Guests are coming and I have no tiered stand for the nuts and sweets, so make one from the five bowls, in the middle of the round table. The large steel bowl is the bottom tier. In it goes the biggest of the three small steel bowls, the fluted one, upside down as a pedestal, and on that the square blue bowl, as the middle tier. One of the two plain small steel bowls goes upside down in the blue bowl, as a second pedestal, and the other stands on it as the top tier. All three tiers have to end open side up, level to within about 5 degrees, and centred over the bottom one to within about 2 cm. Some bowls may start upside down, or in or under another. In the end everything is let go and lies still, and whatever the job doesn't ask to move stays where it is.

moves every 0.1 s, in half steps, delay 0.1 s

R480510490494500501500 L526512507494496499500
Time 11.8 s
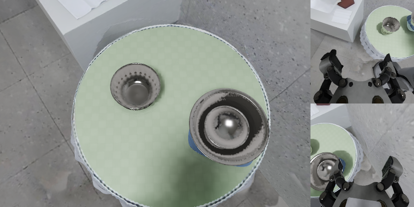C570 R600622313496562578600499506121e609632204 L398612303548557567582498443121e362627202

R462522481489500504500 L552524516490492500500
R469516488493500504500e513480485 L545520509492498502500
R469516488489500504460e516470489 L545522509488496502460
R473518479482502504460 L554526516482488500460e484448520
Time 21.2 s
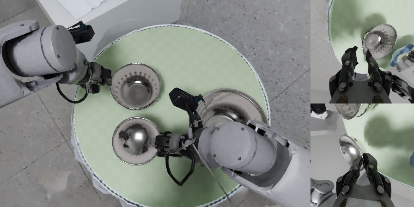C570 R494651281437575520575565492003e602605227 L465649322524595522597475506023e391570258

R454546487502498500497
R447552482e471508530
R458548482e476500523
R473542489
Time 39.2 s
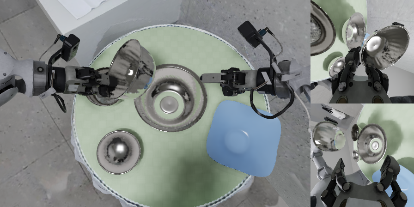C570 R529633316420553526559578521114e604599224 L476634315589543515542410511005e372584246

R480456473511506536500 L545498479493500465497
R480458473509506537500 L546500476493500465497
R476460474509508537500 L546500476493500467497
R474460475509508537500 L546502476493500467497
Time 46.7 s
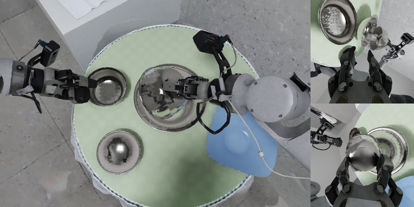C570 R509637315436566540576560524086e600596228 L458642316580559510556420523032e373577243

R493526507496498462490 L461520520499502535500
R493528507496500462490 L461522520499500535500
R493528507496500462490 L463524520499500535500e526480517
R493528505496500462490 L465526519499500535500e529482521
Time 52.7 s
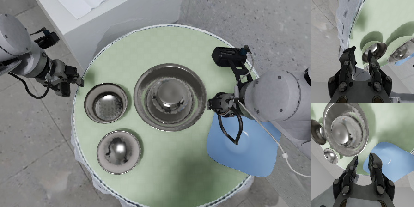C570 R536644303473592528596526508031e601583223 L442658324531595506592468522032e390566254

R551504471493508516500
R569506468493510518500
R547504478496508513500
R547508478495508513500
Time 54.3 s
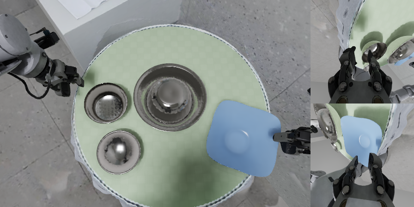C570 R576651283443579522578561483031e619600191 L442658324531595506592468522032e390566254

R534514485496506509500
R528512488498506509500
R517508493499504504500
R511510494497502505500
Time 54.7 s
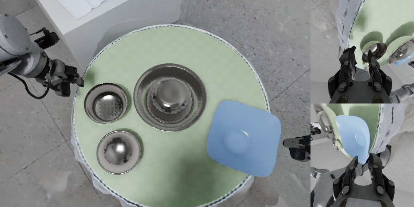C570 R581654280439576523573565479031e619602187 L442658324531595506592468522032e390566254

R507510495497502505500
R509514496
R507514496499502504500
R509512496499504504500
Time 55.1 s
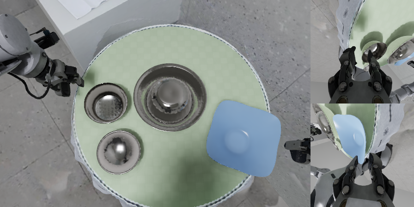C570 R583656279437575522571566477031e619602187 L442658324531595506592468522032e390566254

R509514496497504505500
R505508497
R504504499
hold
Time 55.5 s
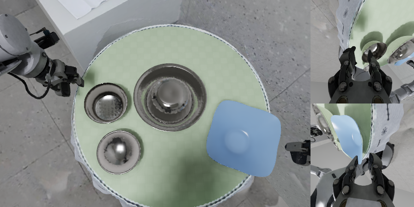C570 R584658278436574522569568475031e619603186 L442658324531595506592468522032e390566254

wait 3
R484516501
R466532505500504500500
R458540504
R462538504
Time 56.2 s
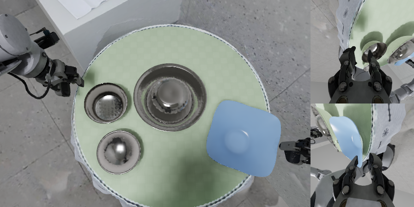C570 R581662279437573524569568474031e619604186 L442658324531595506592468522032e390566254

R469532506
R473528506
R484516503500498500469
R492506500500498500469
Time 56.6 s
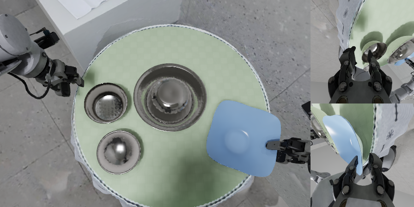C570 R576667281437573524568568473024e619604188 L442658324531595506592468522032e390566254

R498500498500500500482
hold
hold
hold
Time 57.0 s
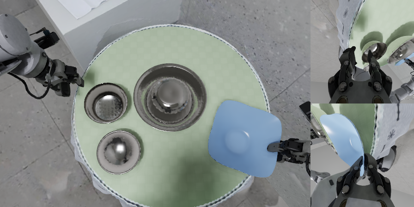C570 R575668281436573524568568474001e619604189 L442658324531595506592468522032e390566254

R498484500
R500466500
R500444502
R501428504
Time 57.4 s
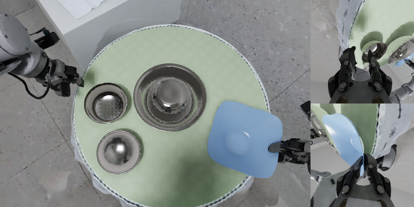C570 R575664280436574523569567473001e619604188 L442658324531595506592468522032e390566254

R501450506
R501478506
R500496502
hold
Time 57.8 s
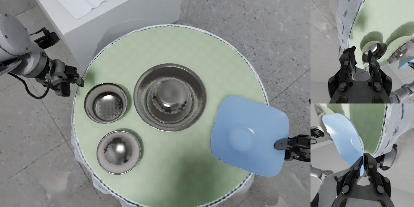C570 R575657281436574523569568473001e619602188 L442658324531595506592468522032e390566254

R482478512 L501496494
R464456524500498500499 L502492487500502502500
R464458524 L502492489
R460462526 L502494489502504500500
R453464530502498500499 L502498487500506500500
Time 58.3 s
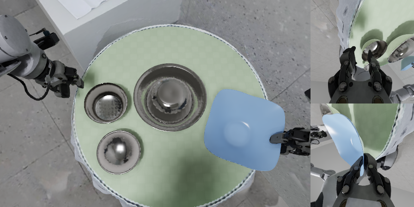C570 R569651284436574523569567473001e618601192 L443657322530595506593469521032e390565253

R442456536 L501496485
R440462537502496500499 L503496485500506500500
R438466539 L503496485500506498500
R439468541502496500499 L501498485500506498500
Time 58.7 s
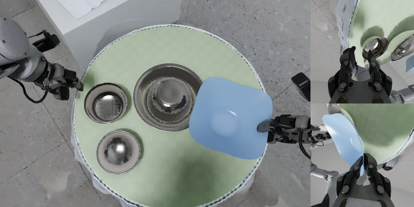C570 R559645290436574522569567474001e616598199 L443656320530595506593469517032e389564252

R458476527 L500500490
R458480527 L502500489500504500500
R450478537500498502499 L502500489500506500500
R435476542 L504498487
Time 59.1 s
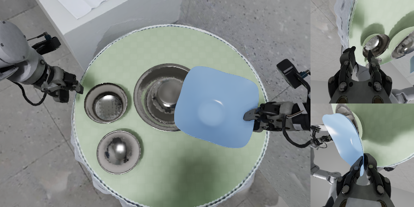C570 R550640296436574521569568475001e613595207 L443656318531595505594469515032e388564251

R456484527 L502498491
R454488526e481504538 L502500491500504500500
R448488535502498500499e473506548 L502502489
R436488539 L502502487500506500500
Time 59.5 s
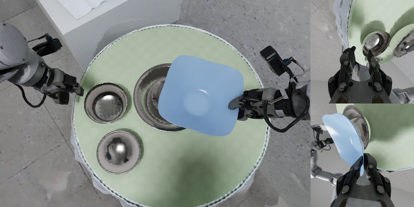C570 R540637302435574521570568476001e609594215 L443656316531595504594469512032e387564250

R462494524 L500500492
R467498519 L503500493
R467500521 L504502491498504500500
R464500522500498500499 L502502491
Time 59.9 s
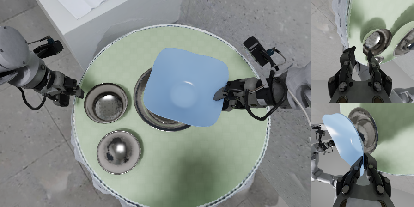C570 R532637307435574521570568477001e605594222 L444656315531595503595469510032e387564250

R471500518 L503502493500504500500
R484498511 L501502496
R487502509 L503502493
R489506508 L501502496
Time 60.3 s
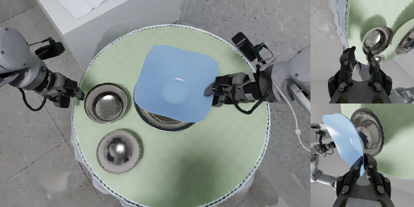C570 R527638310436574520570567478001e602594226 L444657314531595502595469508032e387564250

R489508506 L501502496500502500500
R491506506500498502499 L502502498
R491504508 L504504497500504498500
R491504508 L503504495
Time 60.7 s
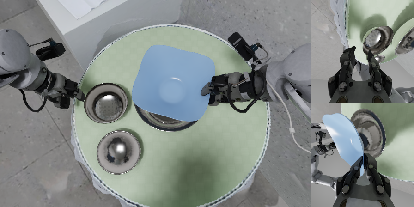C570 R526639311435574520570568478001e601595227 L444657313531595502595469507032e387564250

R491506506 L501504496
R493504505
R496502503
hold
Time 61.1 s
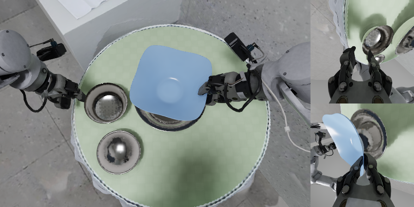C570 R524641312435574519570568478001e600596228 L444657313532595502595468506032e387564250

hold
R498498502
R498498502
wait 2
R500504500
R502510500
R504512497
R504514497
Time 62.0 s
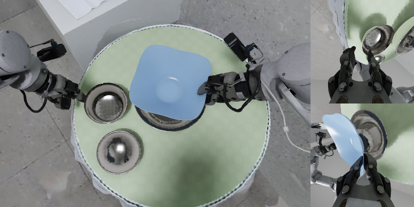C570 R524641312435573520570568479001e600596228 L444657313532595502595468506032e387564250

R502516498
R502516498
R502516498
R502516498
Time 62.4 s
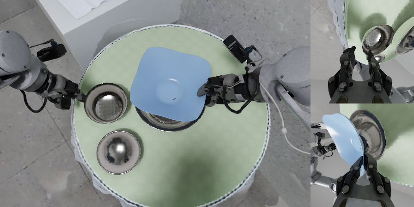C570 R524643312434573520570569479001e600597228 L444657313532595502595468506032e387564250

R500500500
R500500500500500500499
hold
hold
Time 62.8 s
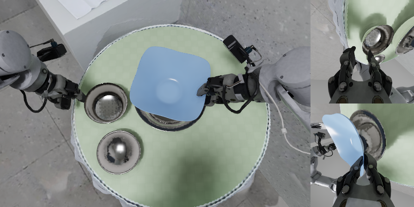C570 R524643312434573520570569479001e600597228 L444657313532595502595468506032e387564250

hold
hold
R502502500500500500527 L507522496
R500502500500500500527 L515544495
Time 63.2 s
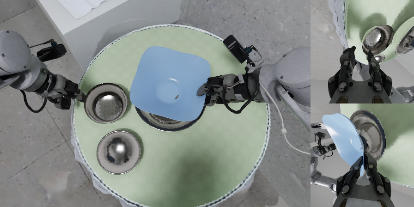C570 R524643312434573520569569479004e600597228 L444658313532595502595468506032e387564250

R507494496500500500521 L519550494
R513486495500500500505 L518546496
R523474493 L514538499
R529466492 L512532500
